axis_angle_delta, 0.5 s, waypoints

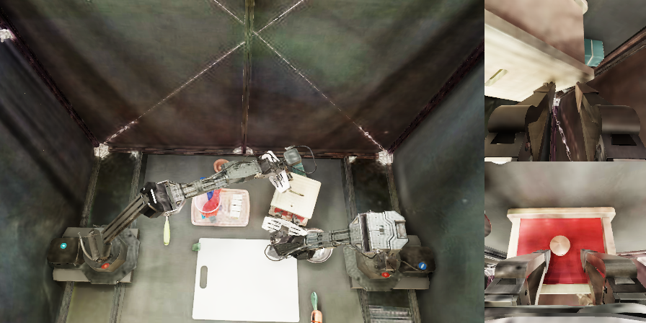R 150 -166 69, 67 -22 -71, 33 94 1, 37. L 290 -167 123, 28 -62 -73, 91 42 -1, 20. Camera -219 11 1253, 44 0 -90, 2 -100 2

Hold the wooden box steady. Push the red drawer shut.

right position: 0.3 -0.3 0.1; rotation: -0.79 -0.58 -0.17 0.6
left position: -0.2 0.4 -1.3; rotation: 0.93 0.38 0.02 1.7; gripper: 2.0
